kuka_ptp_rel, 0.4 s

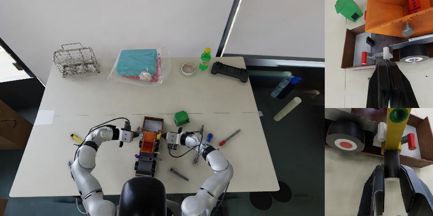R joints -71 -56 99 25 49 -24 22, 358 -72 39, 39 73 -56, 90 -16 41, 18. L joints -82 48 -117 48 -63 -49 -43, 357 68 68, 18 -80 -57, -87 15 -47, 1. Camera -5 -37 995, 48 -2 -88, -3 -100 1

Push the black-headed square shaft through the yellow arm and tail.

R: PTP_REL {A1 -0.49, A2 -0.37, A3 0.21, A4 -1.48, A5 -0.34, A6 1.10, A7 -0.80}
R: GRIP(30.3)
L: GRIP(1.7)
